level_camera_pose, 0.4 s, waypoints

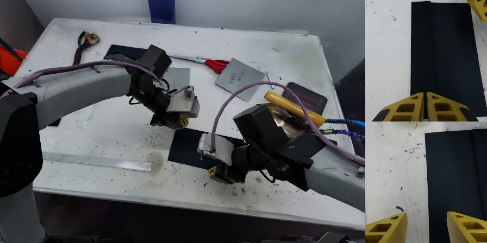R 82 530 161, -55 83 14, 25 1 97, 37. L 4 520 279, 64 75 -17, -24 -2 -97, 3. Camera 600, 0 88 48, 100 0 0
R520632290445583514525501597037 L501630320564575483476498403003

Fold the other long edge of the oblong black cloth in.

R520641291445582513524501597038 L501633320564575483476499403003
